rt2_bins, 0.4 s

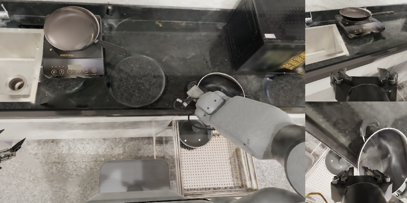R 385 -310 53, 24 -29 -93, 60 -71 37, 23. L 290 443 92, 73 -32 -61, -38 -93 3, 88. Camera 152 2 846, 33 -10 -94, -4 -100 9

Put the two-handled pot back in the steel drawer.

0 130 126 122 128 128 128 190 128 128 128 128 128 128 0
